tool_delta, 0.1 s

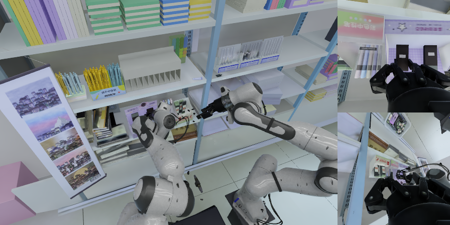R 179 823 817, -68 70 20, -46 -20 -87, 71. L -117 921 924, -35 57 75, -90 1 -43, 44. Camera 1011, 0 70 71, 100 0 0

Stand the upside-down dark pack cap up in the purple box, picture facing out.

R500500500500500500501 L500501497500500500460
